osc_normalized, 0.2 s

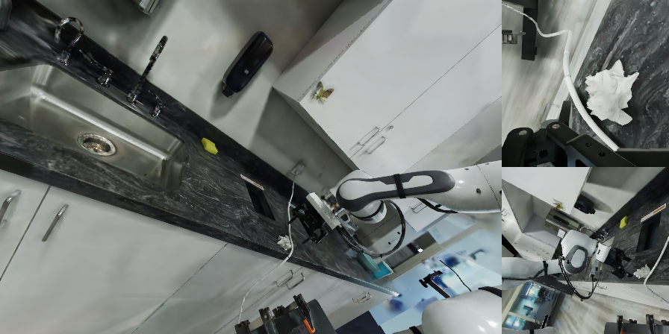R 394 -129 80, 0 2 -100, 99 13 1, 88. Camera 171 612 362, 63 -73 -28, -43 -62 66

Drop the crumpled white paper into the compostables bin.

[0.003, -0.002, -0.005, -0.001, 0.001, -0.004, -1.00]
